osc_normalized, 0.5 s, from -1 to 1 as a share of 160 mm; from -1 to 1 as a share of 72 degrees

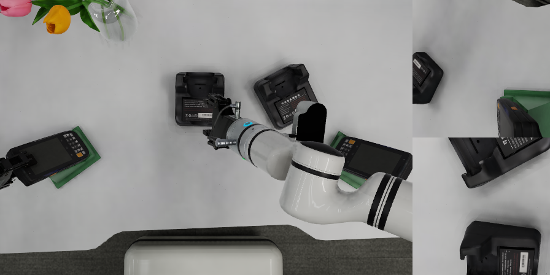R 411 -19 104, 35 35 -87, -93 5 -35, 54. L 330 314 141, 33 -49 -80, -45 67 -59, 32. Camera 296 -4 878, 10 -1 -99, -3 -100 0

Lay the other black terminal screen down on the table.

[0.000, 0.000, 0.000, 0.000, 0.000, 0.000, -0.77, -0.004, -0.002, -0.001, -0.002, 0.000, -0.004, 1.00]
